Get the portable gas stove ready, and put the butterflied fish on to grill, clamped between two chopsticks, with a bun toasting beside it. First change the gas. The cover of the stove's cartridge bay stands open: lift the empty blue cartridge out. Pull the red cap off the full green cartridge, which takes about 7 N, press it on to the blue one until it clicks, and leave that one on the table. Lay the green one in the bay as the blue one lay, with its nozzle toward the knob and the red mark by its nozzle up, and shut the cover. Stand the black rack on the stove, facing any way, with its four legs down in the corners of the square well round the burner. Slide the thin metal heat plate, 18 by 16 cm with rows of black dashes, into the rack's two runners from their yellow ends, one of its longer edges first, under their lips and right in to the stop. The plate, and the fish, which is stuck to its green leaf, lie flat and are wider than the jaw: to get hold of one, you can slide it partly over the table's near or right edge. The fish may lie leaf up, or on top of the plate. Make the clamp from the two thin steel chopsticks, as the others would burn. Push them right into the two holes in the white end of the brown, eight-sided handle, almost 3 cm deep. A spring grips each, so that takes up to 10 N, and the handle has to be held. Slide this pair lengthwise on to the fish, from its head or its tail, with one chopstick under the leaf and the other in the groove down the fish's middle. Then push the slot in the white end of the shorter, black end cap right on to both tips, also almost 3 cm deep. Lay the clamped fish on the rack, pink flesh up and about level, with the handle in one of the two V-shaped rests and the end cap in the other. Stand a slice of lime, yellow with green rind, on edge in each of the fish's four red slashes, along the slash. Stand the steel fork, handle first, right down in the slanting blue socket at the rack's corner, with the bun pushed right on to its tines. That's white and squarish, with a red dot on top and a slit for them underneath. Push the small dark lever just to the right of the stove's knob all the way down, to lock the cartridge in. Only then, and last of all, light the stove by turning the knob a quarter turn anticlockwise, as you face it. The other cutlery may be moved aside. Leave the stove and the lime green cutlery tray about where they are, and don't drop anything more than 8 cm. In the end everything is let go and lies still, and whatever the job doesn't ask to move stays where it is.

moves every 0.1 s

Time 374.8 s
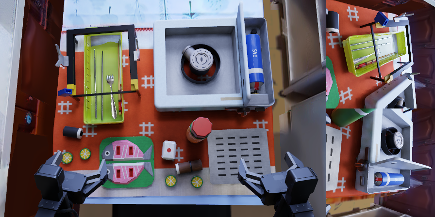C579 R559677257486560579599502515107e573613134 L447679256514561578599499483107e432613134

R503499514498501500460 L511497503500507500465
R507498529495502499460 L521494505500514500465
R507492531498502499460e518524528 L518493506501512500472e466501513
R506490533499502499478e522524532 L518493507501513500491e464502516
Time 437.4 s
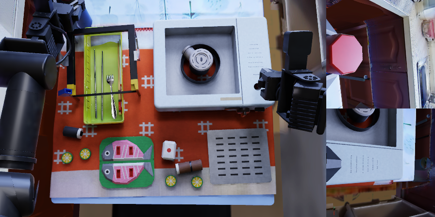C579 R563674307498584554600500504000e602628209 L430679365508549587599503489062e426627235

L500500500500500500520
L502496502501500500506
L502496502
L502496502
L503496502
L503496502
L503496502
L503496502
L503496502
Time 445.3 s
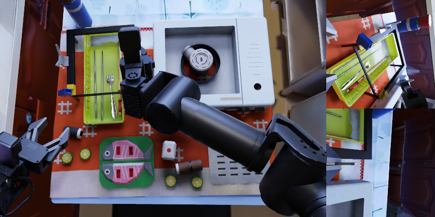C579 R479684327494567574600499508005e553623242 L427681273533556576592500461060e402613153

R499501499500500501495
R499501499500500500495
hold
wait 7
R499486499 L500500500504508511500
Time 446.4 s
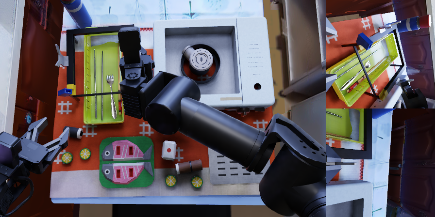C579 R479683326495567574600499509005e553623243 L427681273532556576591504459060e401613153

R500471499 L500500500509516521500
R499458503 L502501499510519525500
R499466506 L501502498506513517500
R501466506502500503495 L502501498507513517500
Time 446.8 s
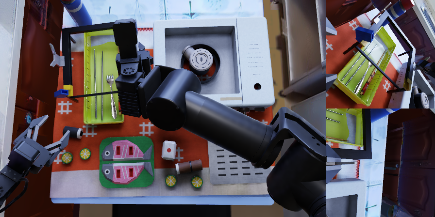C579 R479673325494568573600498509005e557621245 L427681273532556577574535443060e395608156

R506463504 L500501499510517523500
R507455506 L502502498510520525500
R503466506 L501502499506513516500
R515476505e519491508 L501501499507513517500
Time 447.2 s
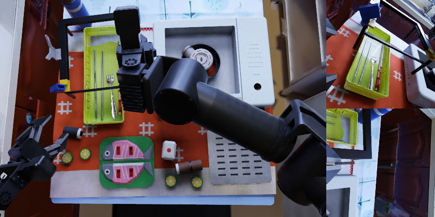C579 R482662325494568573600499509005e562619247 L427681273533556576545562436060e389604161

R528481502501501501495e530493505 L501500499510518525500
R536479505 L501501499511520527500
R535485504501502501495 L502500499511520526500
R536491503 L502501499510520525500
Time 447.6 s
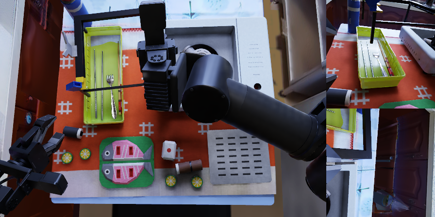C579 R495657326495568573600499508005e574618247 L426681273532556576500581441060e383599166

R538495502 L503500499510519525500
R525496501 L503499500507513516500
R526495502 L504499499507513516500
R530495501 L502499500510517523500
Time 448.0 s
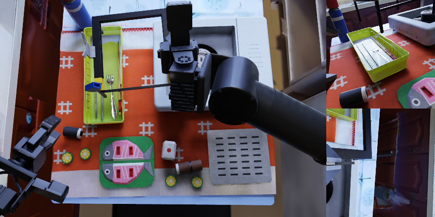C579 R507658325495568573600499508005e584617244 L426681273532556577463582456060e379595171

R539495503502502501495 L503500499510519525500
R527495502e519501489 L502500498506513516500
R525495501e518501488 L502500499507513516500
R530495501 L502500500510517522500
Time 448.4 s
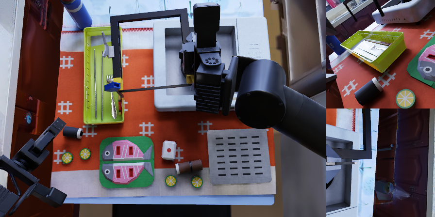C579 R519658325495567574600499507005e593616239 L427681273533556576432570478060e377591176

R540495502 L501501500510519525500
R527494502 L500500500507512517500
R526494502501502501495 L500500500507512517500
R530494501 L501500500510517522500
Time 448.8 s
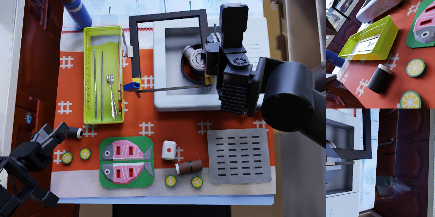C579 R531658324496568574600499506005e602614235 L427681272533556576412547503060e375589180

R538495503 L500499501510518524500
R527494503 L499500501507512517500
R521494502e511498489 L500500501503505506500
R518494502e510498489
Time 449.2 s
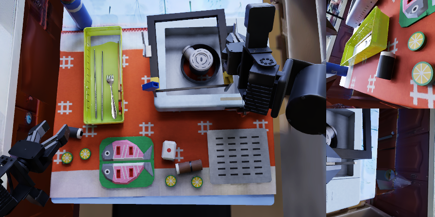C579 R542659324496568574600499506005e609611230 L427681273532556576406529519060e374588183

R520495502
R516494502
R512493502502501501495
R509493503
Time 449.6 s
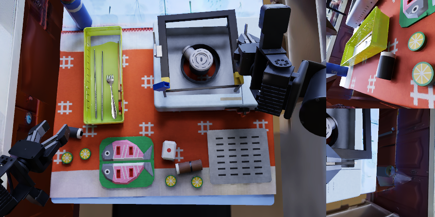C579 R548659324497568574600499505005e612610228 L427681273533556576406529519060e374588183

R507494503
R507493503
R506493503
R506493503
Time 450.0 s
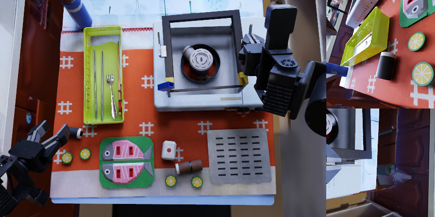C579 R550659324497568574600499505005e614609226 L427681273533556576406529519060e374588183

R506493503
R504493503
R501493503
R499493503
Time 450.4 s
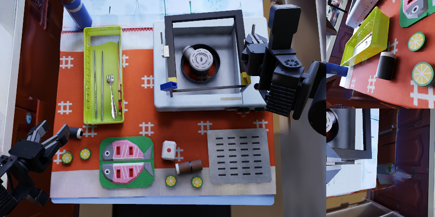C579 R552659324497567574600499505005e614608226 L427681273533556576406529519060e374588183

R499493503
R500495502
R500497501
R500498501
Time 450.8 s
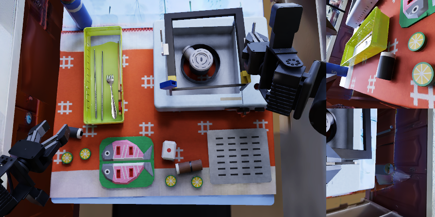C579 R551657325497567575600500504005e614608226 L427681273533556576406529519060e374588183

R500498501
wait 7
R500509500500502501495
R499518499500504502495
R499526497
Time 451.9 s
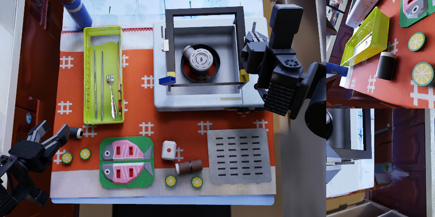C579 R551662325498566575600502501005e613610225 L427681273533556576406529519060e374588183

R498528496
R500524498
R499521497
R499518497
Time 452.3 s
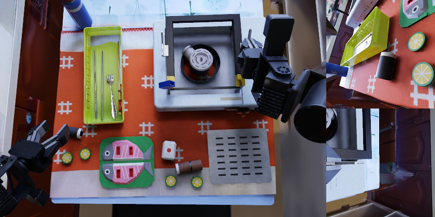C579 R552668325498566575600502501005e612612224 L427681273533556576406529519060e374588183

R499512497
R499510498
R499510499
R499511498
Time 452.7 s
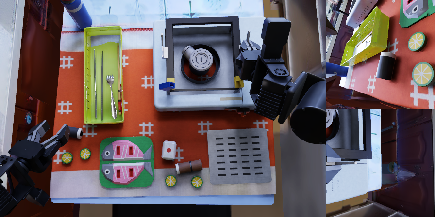C579 R552671325498566575600502501005e611613224 L427681273533556576406529519060e374588183

R499511498
R499510498
R499510498
R499508498
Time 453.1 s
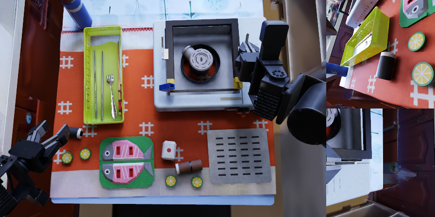C579 R552674325498566575600502501005e610614224 L427681273533556576406529519060e374588183

R499506498
R499504498
R499504498
R499504498
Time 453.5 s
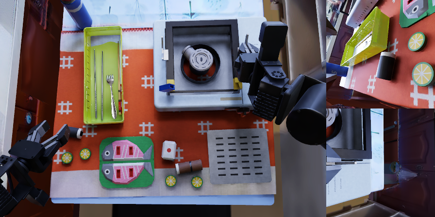C579 R552674325498566575600502501005e610614224 L427681273533556576406529519060e374588183

R499503498
R499502499
R499502499
R499501499
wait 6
R500501499500499500521
R500501499500499500521
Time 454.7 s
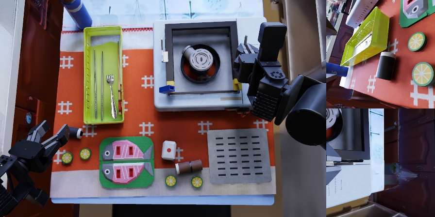C579 R551674325497566575600502502015e610615224 L427681273533556576406529519060e374588183

R501501499500500500517
R503502499499501499505
R503503499
R501503499
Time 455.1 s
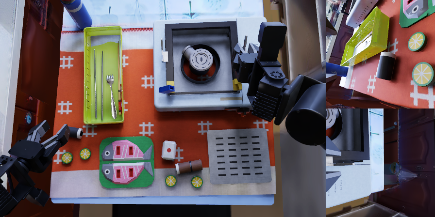C579 R551674325498566575600502501025e610615224 L427681273533556576406529519060e374588183

R502503499
R502503499
R503503499
R503503499
R503503499
R503503499
R503503499
R502503499
R502502499
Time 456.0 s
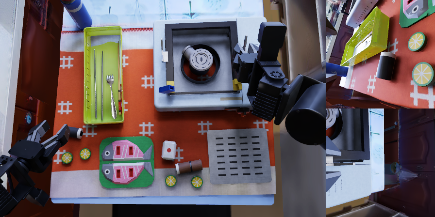C579 R551674325498566575600502501025e611614224 L427681273533556576406529519060e375589183

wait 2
R501488493 L511504500496499503500
R501475486 L521507500492498505500
R499466484 L529504503492498504500
R500477488 L521501505496499503500
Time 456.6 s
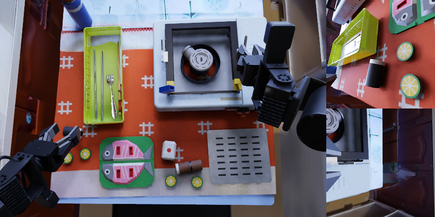C579 R551665320498567575600502501025e614611222 L434685272526566570404524513060e376593183

R500494480494499500534 L524502505495499503500
R501508468487498499534 L528507503491497506500
R500508470488498499524 L531503506492498504500
R501511472488499499507 L532501508493498503500
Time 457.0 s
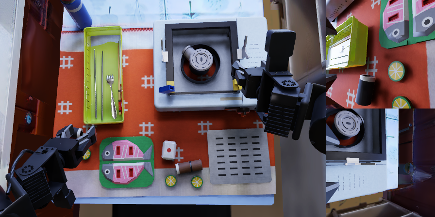C579 R551668309498578563600501502058e617608221 L443689271518576562402518507060e381604184

R500517470487499499500 L531505507492497505500
R501517473488499499500e499505495 L532504506492498504500
R500519471487499499500e498506495 L531504507492498504500
R499520470486500500500 L530506507491497506500
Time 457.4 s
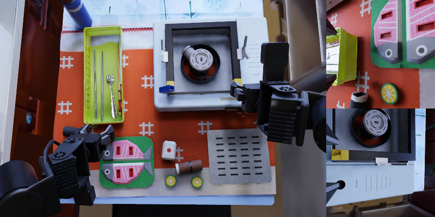C579 R552675297498588547600500503059e617609220 L454692271509586551400509501060e391618190

R500519472487499500500 L531506506492497505500
R500519472487499499500 L531509506493498504500
R501521470486499499500 L529516504492498505500
R499521471487499499500 L528517504492498504500
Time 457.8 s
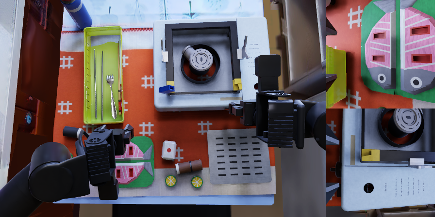C579 R552682285498596530600500504059e616610219 L465698272500592540400502497060e403629198

R500526481491499499500 L518520504496499502500
R499534487494499500500 L507525503
R500538489495500500500 L501530500499500501500
R499526491497500500500 L500520499
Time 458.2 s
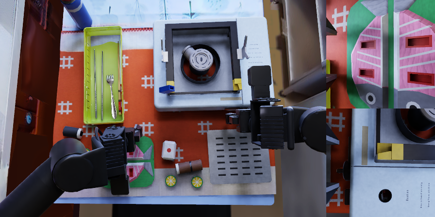C579 R552694280499598522600500505059e614613219 L468708273499593538400500496060e409633201

R498522495 L500510500
R498523499 L500505501
R499524498 L500505500
R499520498 L500504500
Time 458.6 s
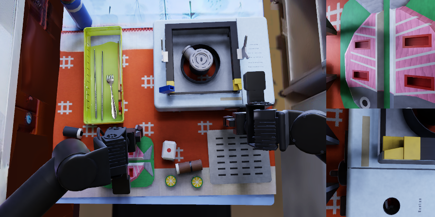C579 R552703280499598522600500505059e611616219 L468710273499593537400500496060e410633201

R499516498e492510497 L499504500
R499513498e493509497 L499503501
R498510499 L499503500
R499506499 L499503499e504502497
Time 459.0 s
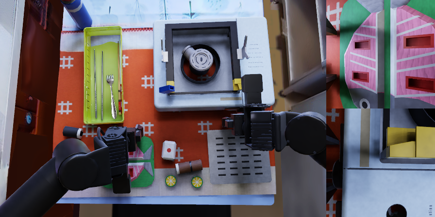C579 R552707280499598521600500505059e609618218 L469710274499593538400500496060e411633201

R499505499 L499502499
R499507499 L499502498
R499508499 L499503498
R498507498 L498502498
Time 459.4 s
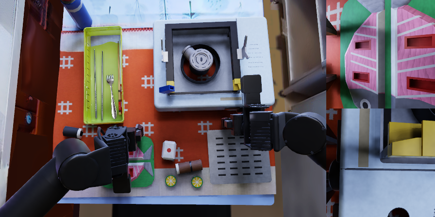C579 R552709280499598521600500505059e609619218 L469710274499592538400500496060e411634201

R498507498 L498502498
R498505499 L499502498
R499502499 L499502498
L498503498
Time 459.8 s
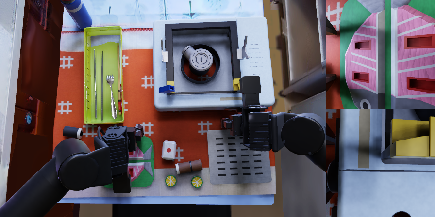C579 R552710280499598521600500505059e608619218 L469710274499592538400500496060e411634200

L498502498
L498502498
L499502498
L499503498
L498503498
R500501497 L498502496
R500500496 L499501494
R500499494 L499500492
R501499494 L499500492
R502500487 L499501493
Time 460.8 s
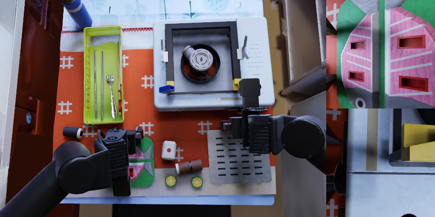C579 R552710278498598521600501505060e609619217 L469710272499593538400500496060e411634199

R502502480500501500500 L499501494
R503504475 L499500486
R503505473499501499500 L499500477499502500500
R504506470 L500501472
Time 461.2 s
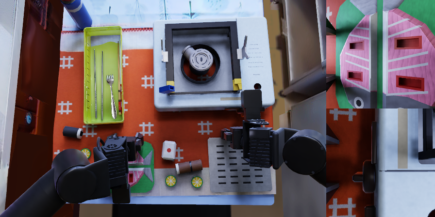C579 R552710271499597523600500503060e612619212 L469710266500593537400501497060e409633196

R503506466498501500500 L499502473500502501500
R503505466 L500502474
R503505468497501499500 L500501477
R504503468e506498481 L500501481499501500500
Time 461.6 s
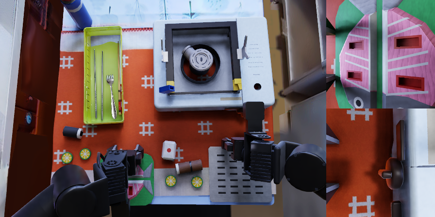C579 R552710263499597523600500501060e614618207 L469710258500593538400500498060e407632190

R502505474 L499500488
R502501484 L499500491
R502500485 L500500491
R502500485 L500501491
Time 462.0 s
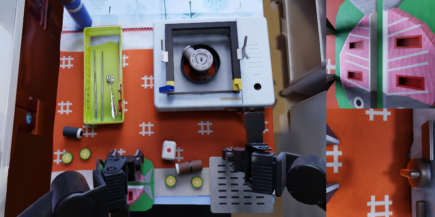C579 R553710257499598521600500501060e616618203 L469710254500593537400501499060e406631188

R502500490 L499501492500501501500
R502502492 L499500492
R502503493 L499500491
R502503491500501500500 L499500492
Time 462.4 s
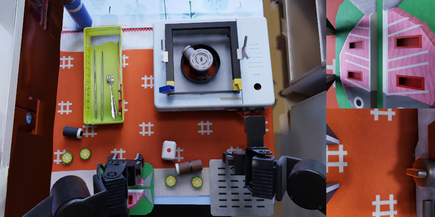C579 R553710255499597522600500501060e616617202 L470710252500593537400500499060e405630187

R502502491 L499500494
R502502491 L499500497
R501501493
R501501494
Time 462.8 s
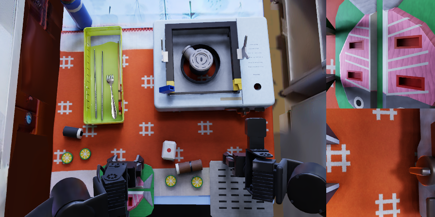C579 R553710254499597522600501500060e617617201 L470710251500593537400500500060e405630186

R501501495
R500500500500500500500 L500500500
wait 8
R500481500502502502500 L497480508499500500500
R500463500504504505500 L495461515498500500500
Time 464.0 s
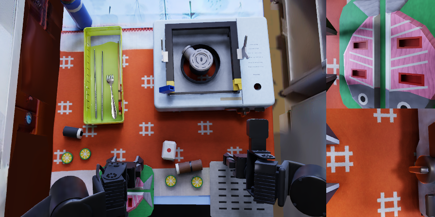C579 R552706253498597523600503498060e618615200 L469706251500594535400500500060e404630188

R500470496506506507465 L489465530497499499460
R501488490507507508465 L485481535495499499460
R501498483506506508476 L481489537495498501466
R502499483506506508493 L481490537494498501485
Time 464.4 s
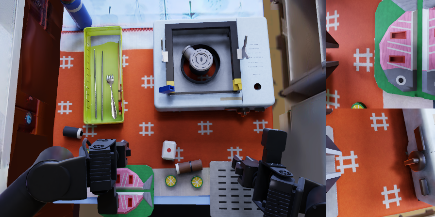C579 R552700250489593534598515489027e624608193 L464699262500597526400500499019e403629198

R501499484507507509500 L483490537493498500494
R501499483506507508500 L482490538494498500500
R500500481505506508500 L483490538494499500500
R500500483506506509500 L482491537493499500500
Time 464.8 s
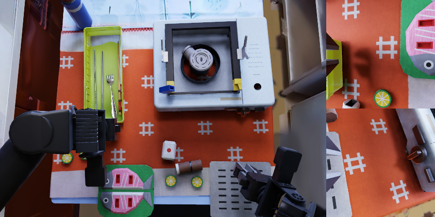C579 R552699245481587545594530482026e626604186 L457696274500599514400500498015e405627212

R501501483506507508500 L483490537493498500500
R502502482506507508500 L483492536493498500500
R500501482506507509500 L483493537493498500500
R501502482505507508500 L483493536493498500500
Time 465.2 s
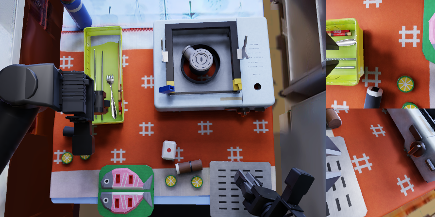C579 R552699239475578557586545476026e625604179 L449694289500600501400500496015e409623226

R500501483506507508500 L490509525496499500500
R500501484506507508500e491504476 L496526514
R500502483505507508500 L499533503
R502501482507509510500 L500518501
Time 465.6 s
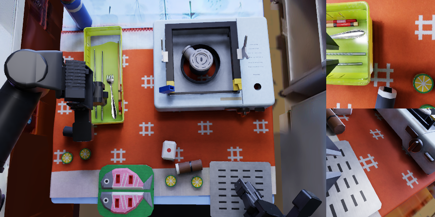C579 R552699234472568568576559473026e621605170 L448703292500600501400500495015e413622232

R501500480509510512500 L501504501
R501501476509511512500
R501501476509511512500
R500502477509511512500
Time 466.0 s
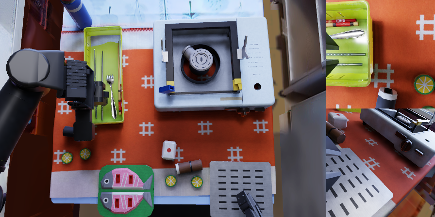C579 R552698226471553579562574473026e615608160 L448703293500600501400500495015e413622233

R501502478509511512500
R501501478509511512500
R502500479510511512500
R501500480510511512500
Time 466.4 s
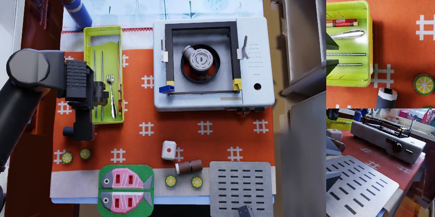C579 R552698217475536590543588477026e604612151 L448703293500600501400500495015e413622233

R502501480509511512500
R502501480509511512500
R503500480510511512500
R502501480510511512500
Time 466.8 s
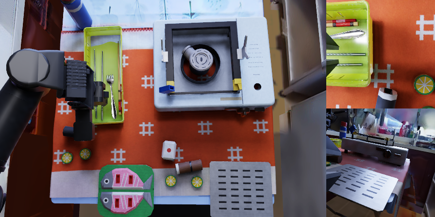C579 R552697209484518597522597486026e593615144 L448703293500600501400500495015e413622233

R503501481510511512500
R503505483510511512500
R503509484509511512500
R502515495506507507500
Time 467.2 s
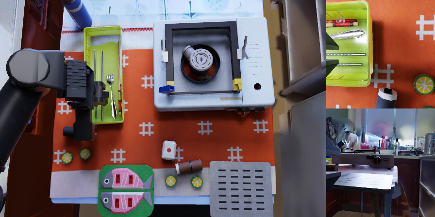C579 R553699201496503600504600497026e582619143 L448703293500600501400500495015e413622233

R502518504503503503500
R502516509
R501513508501502500500
R501510506
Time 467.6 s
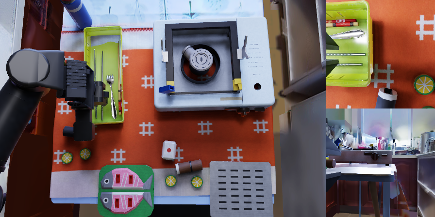C579 R553705202499502600502600498026e577624146 L448703293500600501400500495015e413622233

R501508505501501501500
R502506504
R502506505
R501506504502501500500
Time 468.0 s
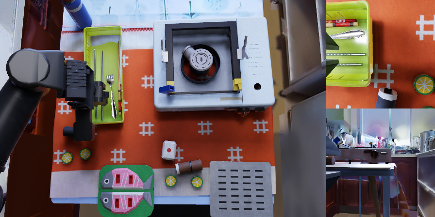C579 R553708203499501600501600499026e576626148 L448703293500600501400500495015e413622233

R501506505
R501505505
R501502504
R501500502
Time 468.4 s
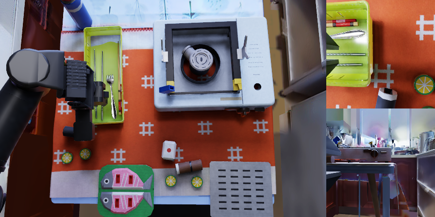C579 R553710203499500600501600500026e574628150 L448703293500600501400500495015e413622233

R501500502
R501500502
R501500502
R501499503
R501499503
R501499503
R502500502
